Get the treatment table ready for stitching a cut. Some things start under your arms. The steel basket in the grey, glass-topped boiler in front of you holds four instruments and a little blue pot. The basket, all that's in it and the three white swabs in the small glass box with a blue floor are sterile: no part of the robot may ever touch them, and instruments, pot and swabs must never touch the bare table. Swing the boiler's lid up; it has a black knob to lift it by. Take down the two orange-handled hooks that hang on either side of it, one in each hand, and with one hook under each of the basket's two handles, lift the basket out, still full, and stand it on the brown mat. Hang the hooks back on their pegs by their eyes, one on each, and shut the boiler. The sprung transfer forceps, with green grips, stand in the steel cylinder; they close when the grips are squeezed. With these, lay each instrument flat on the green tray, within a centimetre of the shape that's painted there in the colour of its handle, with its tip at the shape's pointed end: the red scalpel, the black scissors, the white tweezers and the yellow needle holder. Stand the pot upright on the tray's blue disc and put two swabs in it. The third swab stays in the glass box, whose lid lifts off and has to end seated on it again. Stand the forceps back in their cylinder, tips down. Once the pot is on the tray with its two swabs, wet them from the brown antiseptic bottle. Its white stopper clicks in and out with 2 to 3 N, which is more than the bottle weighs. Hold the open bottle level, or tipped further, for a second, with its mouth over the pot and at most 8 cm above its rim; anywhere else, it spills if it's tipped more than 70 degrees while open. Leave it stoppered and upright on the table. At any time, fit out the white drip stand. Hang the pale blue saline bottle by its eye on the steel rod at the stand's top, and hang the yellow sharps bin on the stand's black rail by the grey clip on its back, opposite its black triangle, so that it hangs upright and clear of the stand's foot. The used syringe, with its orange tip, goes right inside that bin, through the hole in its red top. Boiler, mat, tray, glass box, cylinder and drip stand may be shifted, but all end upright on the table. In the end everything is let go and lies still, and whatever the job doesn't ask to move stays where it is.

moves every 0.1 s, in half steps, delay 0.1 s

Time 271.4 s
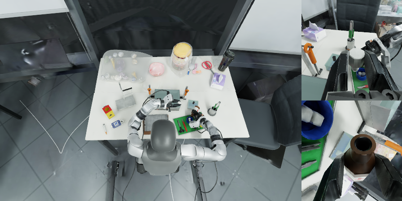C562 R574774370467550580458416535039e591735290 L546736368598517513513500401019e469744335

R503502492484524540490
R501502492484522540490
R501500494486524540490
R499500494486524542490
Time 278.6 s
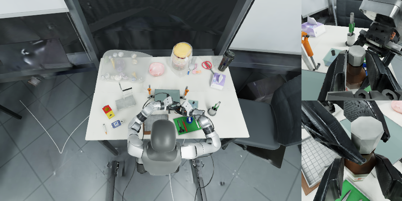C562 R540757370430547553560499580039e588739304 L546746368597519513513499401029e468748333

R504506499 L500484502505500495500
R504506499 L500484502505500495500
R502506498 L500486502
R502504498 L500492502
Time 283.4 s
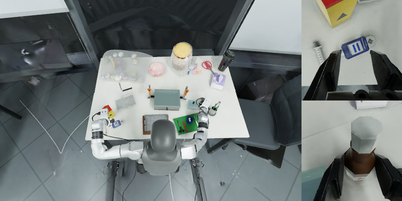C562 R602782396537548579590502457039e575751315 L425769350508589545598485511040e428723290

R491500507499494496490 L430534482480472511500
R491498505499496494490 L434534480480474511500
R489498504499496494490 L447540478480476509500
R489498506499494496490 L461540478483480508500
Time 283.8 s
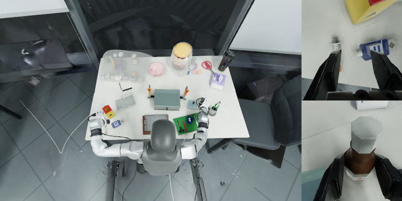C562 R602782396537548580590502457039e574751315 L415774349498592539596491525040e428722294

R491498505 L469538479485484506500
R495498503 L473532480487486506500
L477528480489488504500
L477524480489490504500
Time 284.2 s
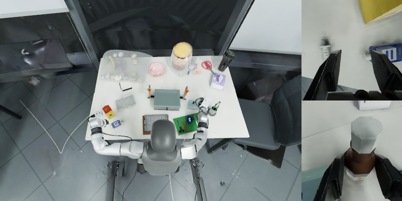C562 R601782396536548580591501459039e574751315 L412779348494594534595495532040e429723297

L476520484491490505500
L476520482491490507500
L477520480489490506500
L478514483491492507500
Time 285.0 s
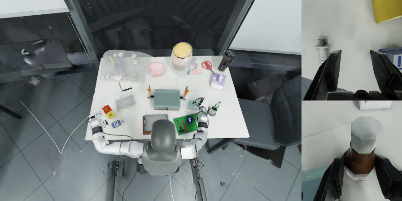C562 R601782397535548580591501459039e574751315 L410783348490595530593498537040e429726299

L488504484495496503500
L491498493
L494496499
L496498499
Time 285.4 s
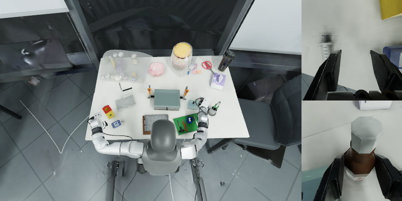C562 R601782397535548580591501459039e574751315 L409784346489595528592500538040e429726298

hold
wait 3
R500500500500502500514
R500500500500502500514
R498502500500500500510
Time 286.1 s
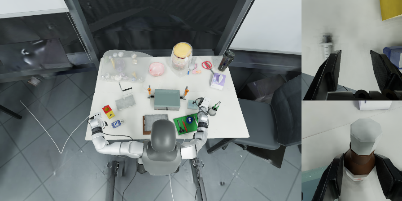C562 R601781397536548580591501459045e574751315 L408784346488595528592500538040e429726298

R498504500
R498504500
R498506498
R498504498
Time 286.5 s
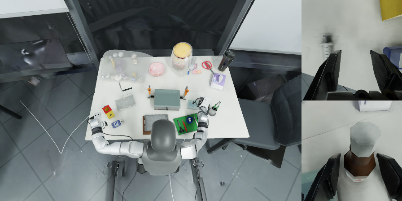C562 R601781397536547581591501459051e575751314 L408784346488595528592500538040e429726298

R488490474 L477502493
R477476450 L455504487
R478474458 L455504487
R473454466 L452508481
R478454460 L451508479
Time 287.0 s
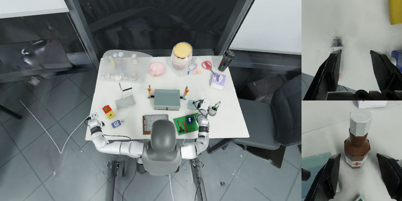C562 R598779390536548580591499459051e577754308 L403784345489595529592499539040e429725300

R481462463 L455508479493498503500
R482460471 L469518479493498503500
R488464472 L484524484494500501500
R490466472 L490526486
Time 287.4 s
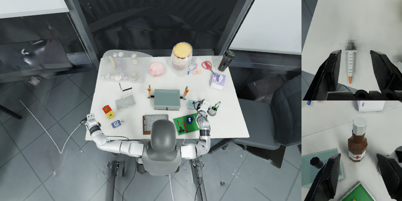C562 R595772384536547581591500459051e578754303 L397784344488595529592500539040e430726303

R491472476 L493520493
R494482483 L497516493
R500492488 L499518496
R503500492 L501522496
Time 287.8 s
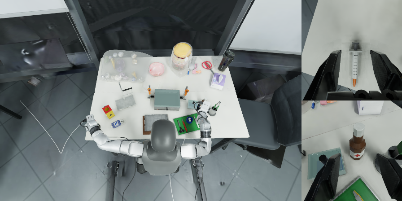C562 R593767381536547581592500460051e579754301 L396787343488595528592500539040e430727304

R503502494 L503526496
R503504494 L501522494
R503504494 L501520496
R503502496 L501520496
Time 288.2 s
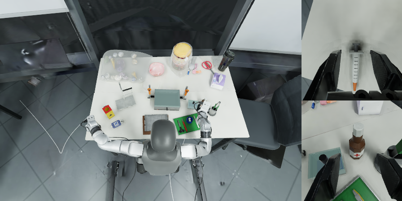C562 R594767381536547581591500459051e579754301 L396790343488595528592500539040e430729304

L503520496
L503514496
L503510496
L503508496496502499460
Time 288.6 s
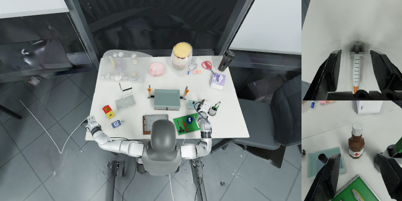C562 R594767381536547581591500459051e580754300 L395792343488595528592500539040e431730305

L503508496496502499460
L501508496496500499473
L501508494496500499480
L503508494498500500480
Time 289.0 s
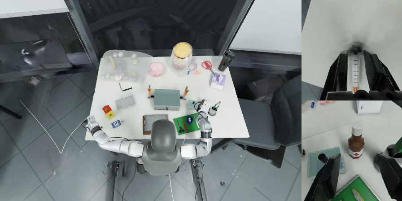C562 R594767381536547580591500459051e580754300 L395792343488595528592500539021e431730305

L505506495498502500480
L505506495
L503506494
L501506494
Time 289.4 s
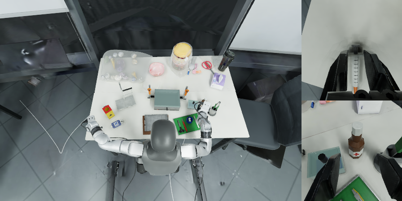C562 R594767381536547580591500459051e580754300 L395792343488595529592501538021e431730305

L501506494
L503506494
L505506495
L505506497
L503506496
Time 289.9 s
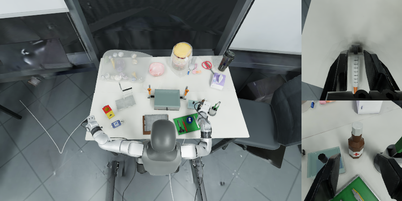C562 R594767381536547580591500459051e580754300 L395792343488595529593500538021e431730305

L501506494
L503506496
L503506496
L503506496
L503506496
L506472501502498500490
L510440503508498503490
L521420525523498507490
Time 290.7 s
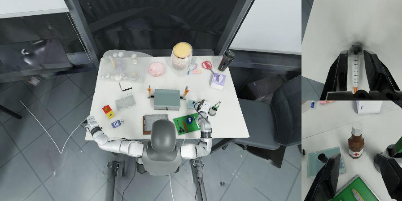C562 R594767381536547580591500459051e580754300 L395790340486596525592503540021e430729302

L528412557542500514490
L536416570552500516490
L537404594562502519490
L534398598564502521490
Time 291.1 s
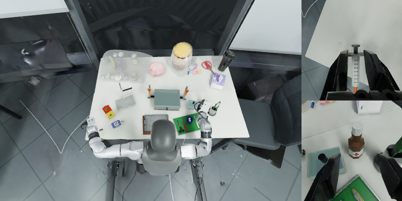C562 R594767381536547580591500459051e580754300 L397782340477591535590507542021e428723290

L529404579557500523490
L524412560551498524490
L522412556549498523490
L523414552549498525490
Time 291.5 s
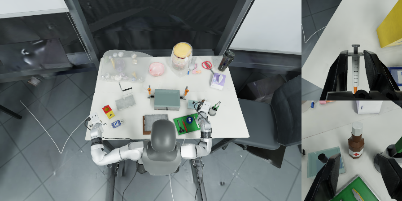C562 R594767381536547580591500459051e580754300 L402771350466573559589505545021e429727282

L522418546547498525490e511542481
L520420541547496525490e512544488
L519420539547496527490
L519422537545496527490
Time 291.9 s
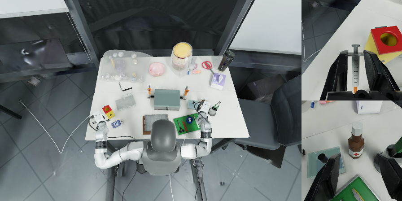C562 R594767381536547580591500459051e580754300 L407760357457552574588505548021e431734279

L521426535543496526490
L523424536545496525490
L524426532545496525490
L522430529543496524490
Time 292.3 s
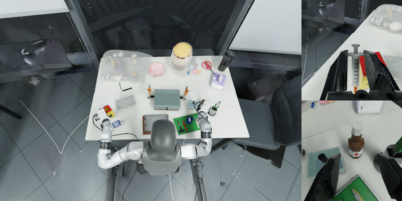C562 R594767381536547580591500459051e580754300 L410750364450527582586505551021e433740280

L522434528543496526490
L521438525543496526490
L521444523545496527490
L516464516543496524490
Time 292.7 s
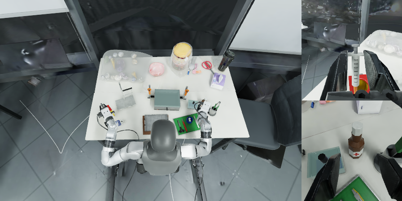C562 R594767381536547580591500459051e580754300 L414741369446500584584504554021e435746283

L512484512543496524490
L509498505531498521490
L510502503520500515490
L508502501513502510490
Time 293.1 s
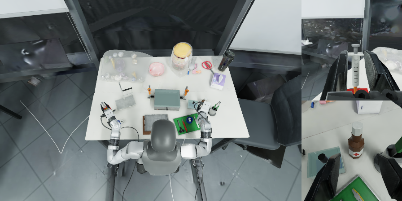C562 R594767381536547580591500459051e580754300 L415741371444479580581503558021e440754287

L508500501511502508490
L506500501511502506490
L506500501511502506490
L506500501509502505490
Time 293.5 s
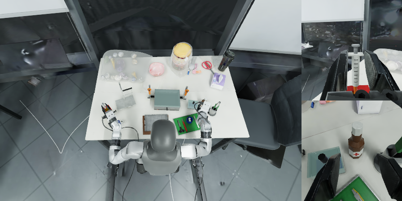C562 R594767381536547580591500459051e580754300 L415744371444474579581503558021e442756287

L506494501509502505490
L506488501508502503490
L506486503506502503490
L508484503506504503490
